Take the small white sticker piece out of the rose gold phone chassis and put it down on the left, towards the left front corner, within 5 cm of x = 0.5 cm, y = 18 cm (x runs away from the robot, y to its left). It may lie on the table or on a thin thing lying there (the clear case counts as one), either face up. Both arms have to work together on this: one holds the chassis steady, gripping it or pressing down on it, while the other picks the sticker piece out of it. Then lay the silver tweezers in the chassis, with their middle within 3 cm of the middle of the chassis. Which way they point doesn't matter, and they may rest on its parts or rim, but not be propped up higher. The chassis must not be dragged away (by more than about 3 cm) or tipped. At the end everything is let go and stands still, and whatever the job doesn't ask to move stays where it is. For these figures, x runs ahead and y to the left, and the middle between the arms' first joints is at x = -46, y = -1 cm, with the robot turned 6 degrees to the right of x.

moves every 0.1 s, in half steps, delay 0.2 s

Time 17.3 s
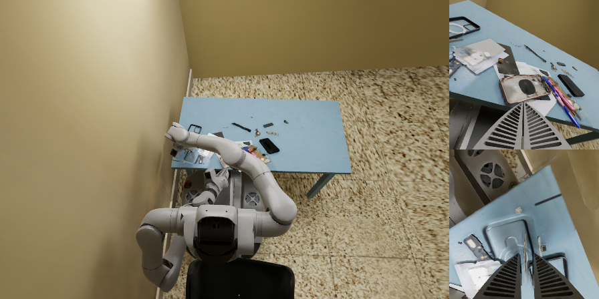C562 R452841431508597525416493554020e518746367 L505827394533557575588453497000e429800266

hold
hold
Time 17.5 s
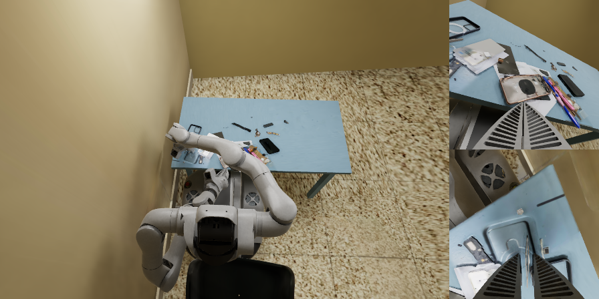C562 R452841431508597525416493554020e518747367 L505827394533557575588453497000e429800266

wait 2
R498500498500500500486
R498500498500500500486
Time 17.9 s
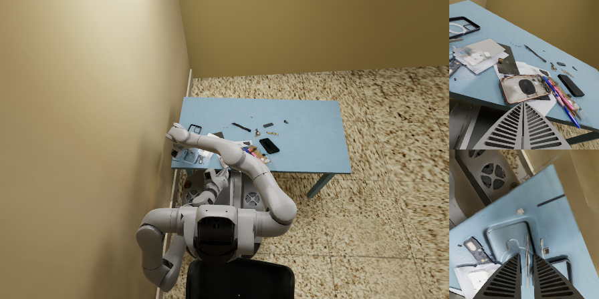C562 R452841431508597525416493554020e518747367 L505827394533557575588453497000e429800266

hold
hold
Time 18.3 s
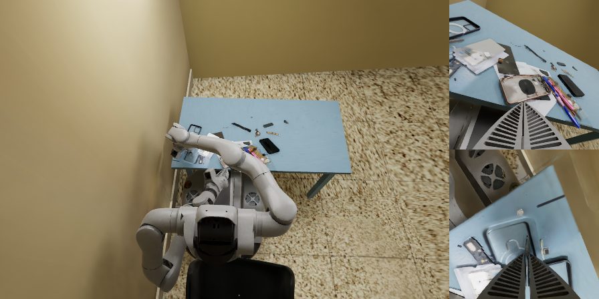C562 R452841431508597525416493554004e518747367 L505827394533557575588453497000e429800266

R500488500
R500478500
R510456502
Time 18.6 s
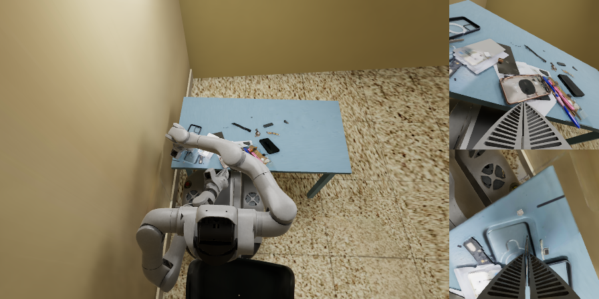C562 R452841431508597525416493553004e518746367 L505827394533557575588453497000e429800266

R518440501
R536448502
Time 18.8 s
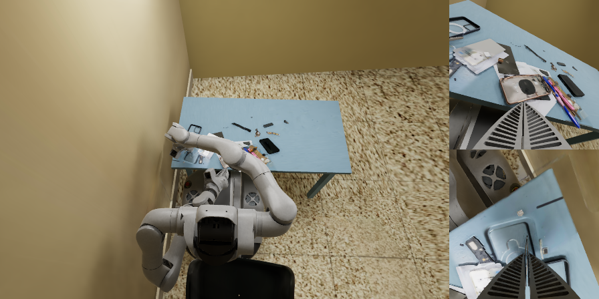C562 R453836430507597524415493553004e521743370 L505827394533557575588453497000e429800266

R548466500
R542480500e545450524
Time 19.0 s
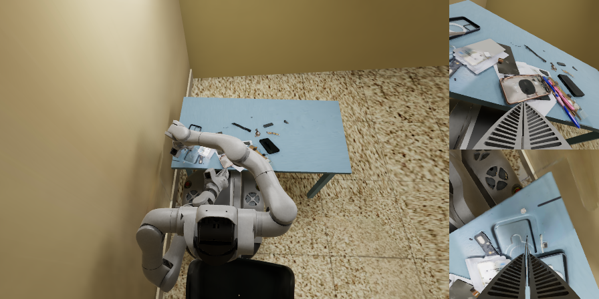C562 R455833430507597525415493553004e524740372 L505827394533557575588453497000e429800266

R528488503e527456515
R514486509
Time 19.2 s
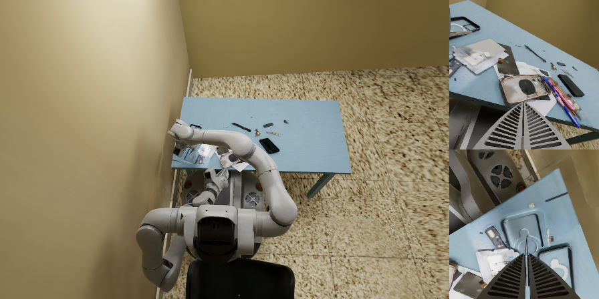C562 R460831429507597524416493553004e530735375 L505827394533557575588453497000e429800266

R506492506
R502496502
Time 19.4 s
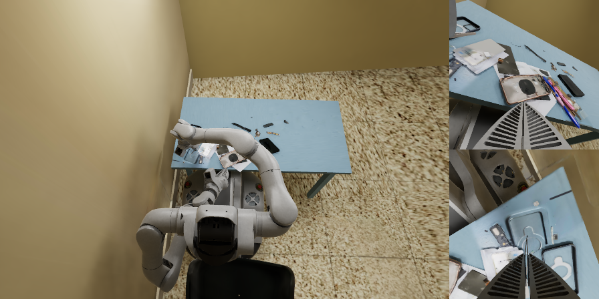C562 R461830429507597525415493553004e531733375 L505827394533557575588453497000e429800266

hold
hold
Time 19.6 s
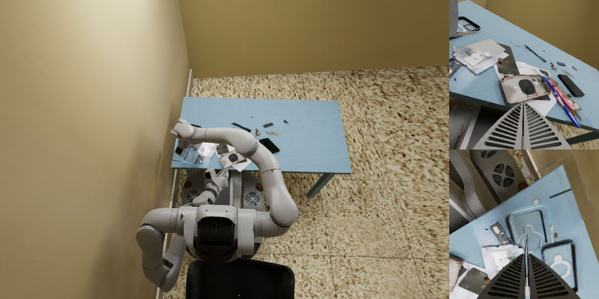C562 R461830429507597525416493553004e531732375 L505827394533557575588453497000e429800266

hold
hold
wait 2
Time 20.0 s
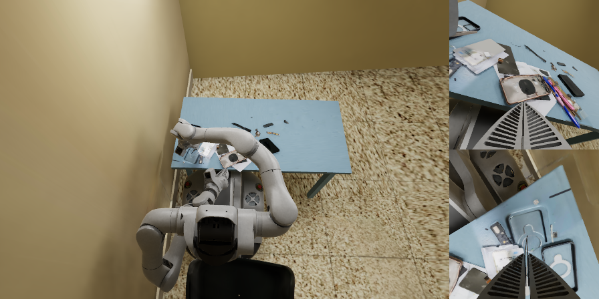C562 R461830429508597525416493554004e531732375 L505827394533557575588453497000e429800266

hold
R516500497500504500500
R530500495498510498500
R556498489498520498500
R577496482498526498500e541460512
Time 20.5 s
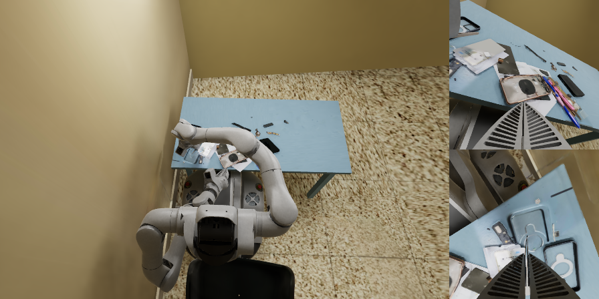C562 R463830429509597524418493556004e533731376 L505827394533557575588453497000e429800266

R597494482498532496500e549450512
R604486487500536496500
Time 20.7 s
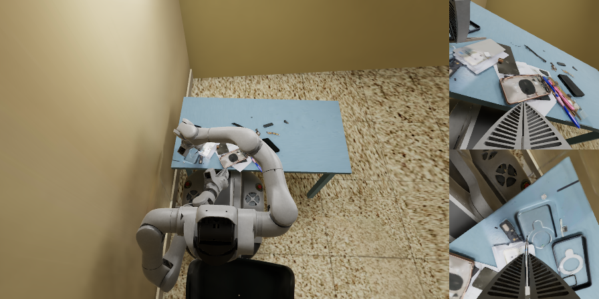C562 R471831426511597521423495564004e537728377 L505827394533557575588453497000e429800266

R599490485498534496500
R597494484498532496500
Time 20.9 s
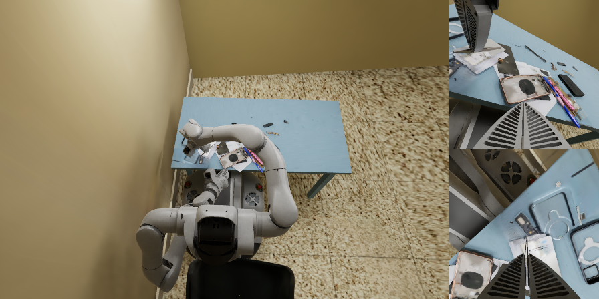C562 R484830424516597518434497575004e543724378 L505827394533557575588453497000e429800266

R587498484498530498500e542466502
R579502484498528498500e536468498
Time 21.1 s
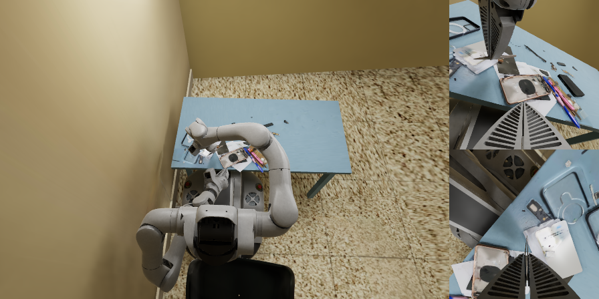C562 R491829422519597516441498580004e547722379 L505827394533557575588453497000e429800266

R568500493500522498500
R562510491500518498500
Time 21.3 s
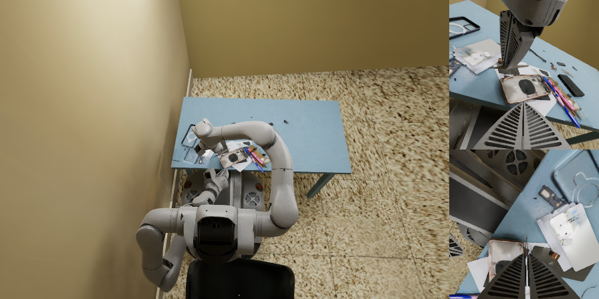C562 R499830420521597513449500586004e551720379 L505827394533557575588453497000e429800266

R552522490500510500500
R542530490
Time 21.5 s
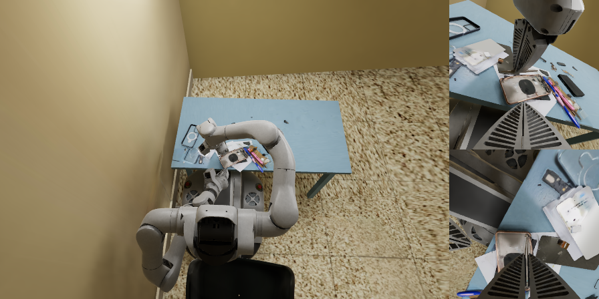C562 R507831419522597512456500590004e556719379 L505827394533557575588453497000e429800266

R524536489e514508499
R510536494e498512502
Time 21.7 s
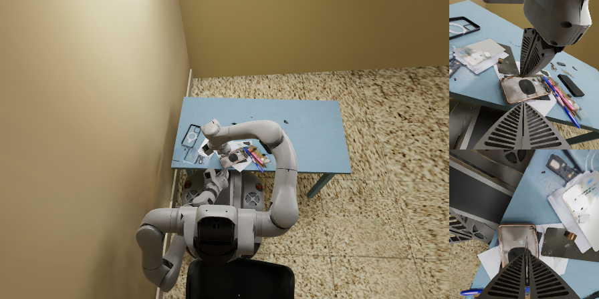C562 R510833419522597512456499590004e558719379 L505827394533557575588453497000e429800266

R498526496
R494522496
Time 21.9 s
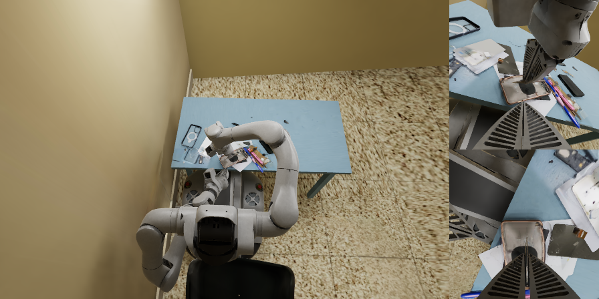C562 R512837419523597511457499590004e559720379 L505827394533557575588453497000e429800266

R494514496
R494506496
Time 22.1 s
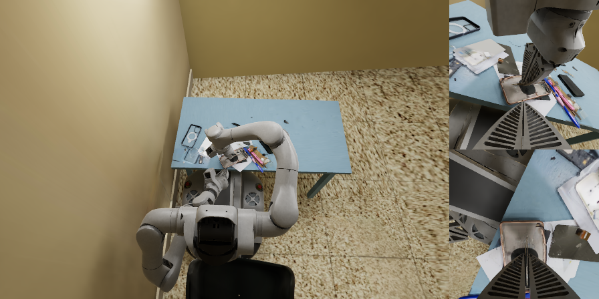C562 R512838418523597511457500590004e559721379 L505827394533557575588453497000e429800266

R496504498
R496504498
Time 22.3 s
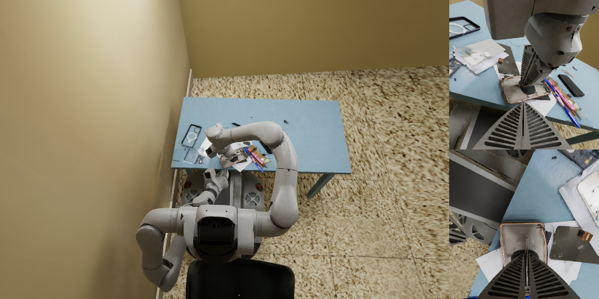C562 R512839418523597511457500590004e558722379 L505827394533557575588453497000e429800266

R494504498
R494504498
R496502498
hold
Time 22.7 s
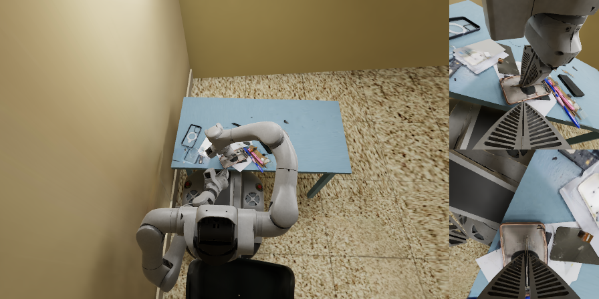C562 R512839418522597511457500590004e558722379 L505827394533557575588453497000e429800266

hold
R498500500500500500517
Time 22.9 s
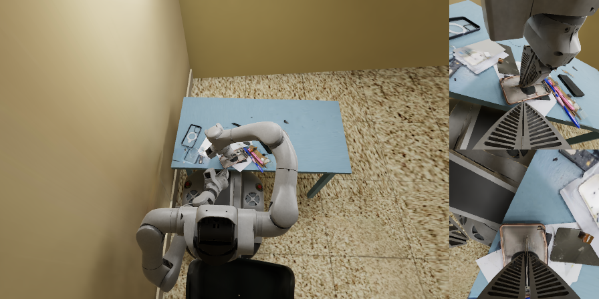C562 R512839418522597511457500590004e558722379 L505827394533557575588453497000e429800266

R498500500500500500517
R500500500500500500509
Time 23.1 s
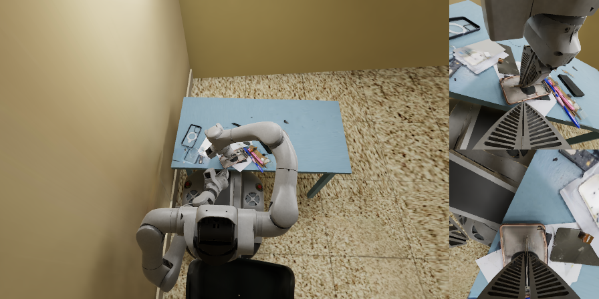C562 R511839418522597511457500590015e558722379 L505827394533557575588453497000e429800266

hold
hold
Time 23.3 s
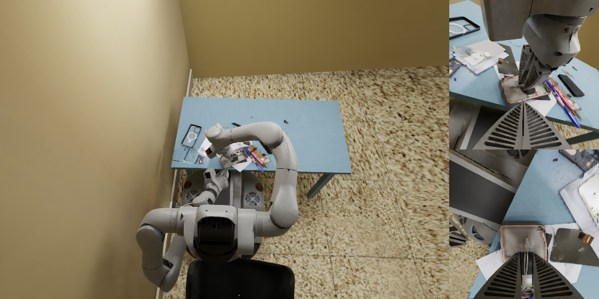C562 R511839418522597511457500590019e558722379 L505827394533557575588453497000e429800266

hold
R500484500
R500470500
R508446502496502510500
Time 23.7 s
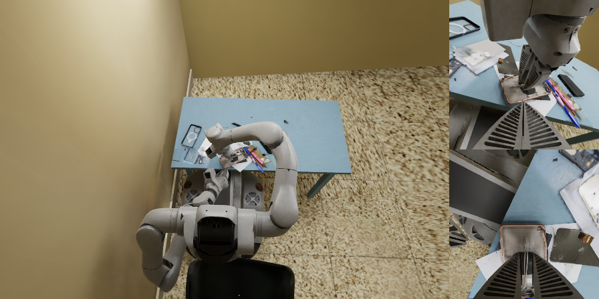C562 R511839418523597511456500590019e558721379 L505827394533557575588453497000e429800266

R518430499491504520500
R546436500485508531500
